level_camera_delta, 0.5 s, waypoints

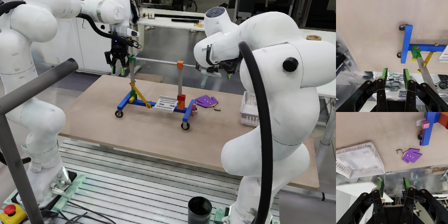R 240 591 1182, 23 90 38, -89 3 45, 48. L -237 632 1294, -9 95 -29, 95 0 -30, 38. Camera 829, 0 55 83, 100 0 0

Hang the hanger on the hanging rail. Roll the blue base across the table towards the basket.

R504614542518479496499 L552590529476500508499
